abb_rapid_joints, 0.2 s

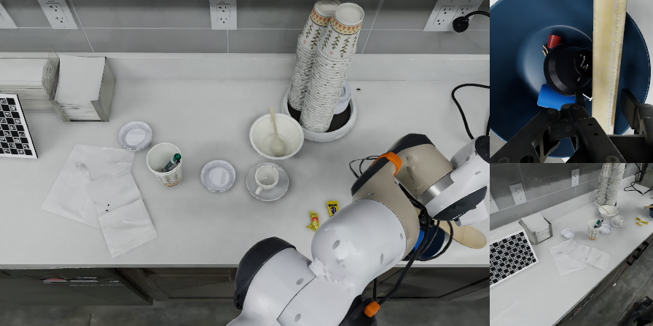R joints -30 40 -23 -81 17 120 64, 489 -531 74, 0 0 -100, 87 -49 0, 40. Camera 122 -73 1075, 46 -1 -89, 0 -100 1
MoveAbsJ [-30.2,39.5,-22.8,-81.5,16.5,119.8,63.8], vmax, fine, tool0;
g_MoveTo 39.8;

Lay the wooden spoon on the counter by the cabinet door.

MoveAbsJ [-30.2,39.0,-23.0,-81.5,16.4,119.3,63.7], vmax, fine, tool0;
g_MoveTo 40.1;
